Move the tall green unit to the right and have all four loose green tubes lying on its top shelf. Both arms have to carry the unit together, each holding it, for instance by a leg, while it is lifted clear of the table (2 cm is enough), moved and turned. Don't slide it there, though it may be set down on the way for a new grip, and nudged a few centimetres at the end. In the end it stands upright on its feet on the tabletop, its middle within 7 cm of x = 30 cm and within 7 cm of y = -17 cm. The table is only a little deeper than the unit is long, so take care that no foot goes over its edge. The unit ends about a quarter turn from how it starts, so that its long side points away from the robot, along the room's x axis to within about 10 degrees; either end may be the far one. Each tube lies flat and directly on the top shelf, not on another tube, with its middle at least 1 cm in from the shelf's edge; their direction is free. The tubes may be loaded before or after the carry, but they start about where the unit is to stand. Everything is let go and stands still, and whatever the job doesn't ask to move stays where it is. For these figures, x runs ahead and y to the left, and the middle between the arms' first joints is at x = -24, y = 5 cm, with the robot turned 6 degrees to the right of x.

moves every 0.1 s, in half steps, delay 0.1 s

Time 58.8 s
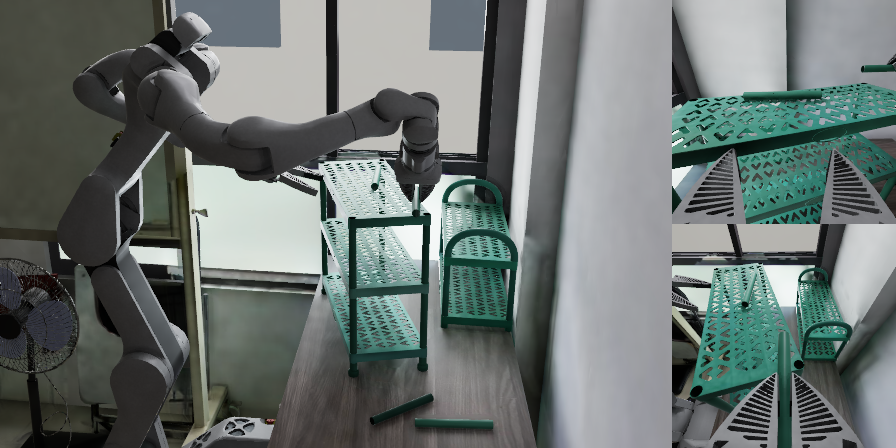C520 R544635679504573568600503492015e462596599 L489654762592539491489504401119e334583775

R445482638502478496490
R441494639502490500490e518494522
R438498639e519496524
R441494631
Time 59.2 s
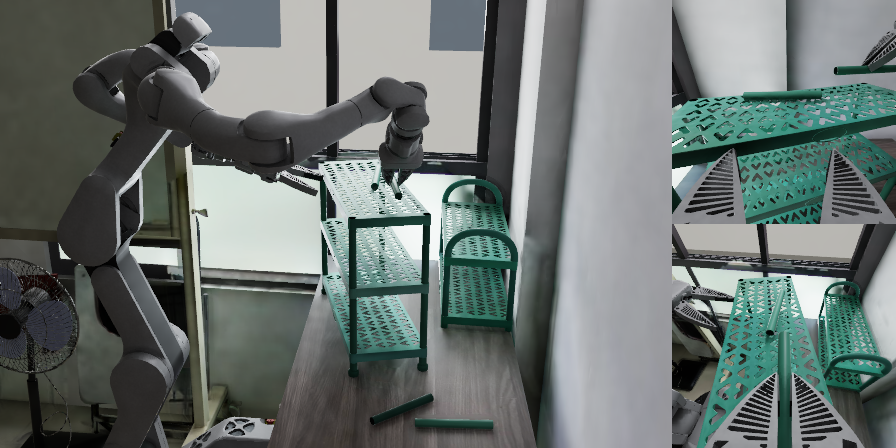C520 R533633706496572569600502504015e468595606 L489654762592539491489504401119e334583775

R439496635
R435496637
R433496637
R435506633
